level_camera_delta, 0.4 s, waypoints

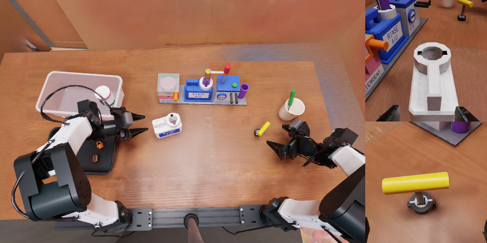R 347 725 216, -59 55 59, 74 6 67, 93. L -150 676 248, 90 33 28, 28 4 -96, 43. Camera 801, -1 94 35, 100 1 0

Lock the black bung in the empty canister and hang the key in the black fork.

R486493503512493502501 L502507496496500498501
